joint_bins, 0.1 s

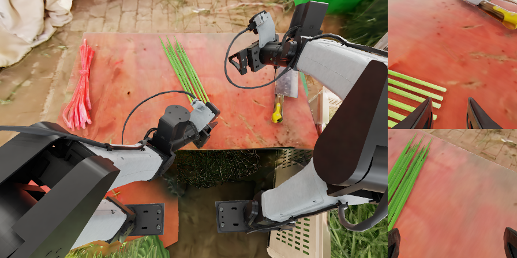R joints -12 105 71 -14 -36 -32, 476 -181 133, 66 46 -60, 57 -82 -1, 97. L joints -35 94 20 45 15 6, 279 -70 51, 54 -70 -46, -78 -62 3, 33. Camera 56 -2 554, 36 -3 -93, -3 -100 2

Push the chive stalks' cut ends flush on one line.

128 128 128 128 128 128 255 139 113 127 106 138 136 172
